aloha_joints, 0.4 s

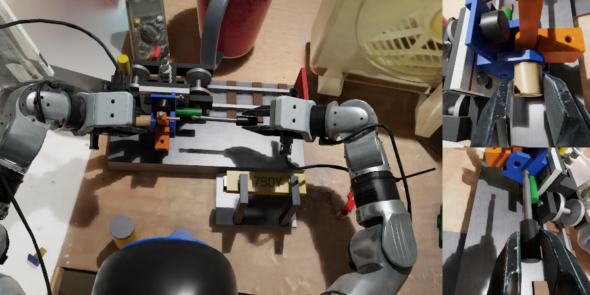R joints -58 -57 33 31 37 -13 73, 363 -119 109, 26 86 -44, 91 -7 41, 16. L joints -71 54 -42 18 -25 10 -69, 369 58 95, 22 -77 -60, -93 3 -38, 22. Camera -3 -2 716, 46 -10 -88, -5 -99 9
[-1.244, 0.935, -0.729, 0.319, -0.436, 0.171, -1.204, 0.27, -1.015, -0.999, 0.579, 0.550, 0.640, -0.228, 1.268, 0.19]

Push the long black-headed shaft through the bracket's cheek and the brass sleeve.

[-1.244, 0.935, -0.729, 0.319, -0.436, 0.171, -1.204, 0.00, -1.023, -0.982, 0.596, 0.533, 0.625, -0.216, 1.263, 0.00]
